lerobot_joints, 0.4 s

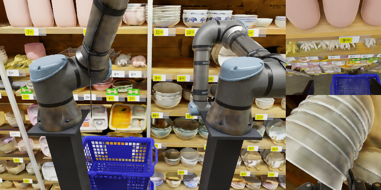R joints -86 -167 -119 80 107 135, 580 -322 -130, 83 35 -43, -54 64 -54, 25. L joints -45 -52 -109 -86 71 42, 371 363 440, 49 2 -87, -2 -100 -3, 88. Camera -575 -18 399, 90 3 -44, 3 -100 0
{"right_j1.pos": -86.0, "right_j2.pos": -167.0, "right_j3.pos": -119.2, "right_j4.pos": 80.0, "right_j5.pos": 106.9, "right_j6.pos": 134.7, "right_grip.pos": 29, "left_j1.pos": -45.2, "left_j2.pos": -52.5, "left_j3.pos": -109.4, "left_j4.pos": -85.6, "left_j5.pos": 71.2, "left_j6.pos": 42.0, "left_grip.pos": 100}

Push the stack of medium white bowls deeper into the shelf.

{"right_j1.pos": -85.9, "right_j2.pos": -166.5, "right_j3.pos": -119.7, "right_j4.pos": 80.1, "right_j5.pos": 106.8, "right_j6.pos": 134.7, "right_grip.pos": 0, "left_j1.pos": -45.2, "left_j2.pos": -52.5, "left_j3.pos": -109.4, "left_j4.pos": -85.6, "left_j5.pos": 71.2, "left_j6.pos": 42.0, "left_grip.pos": 100}
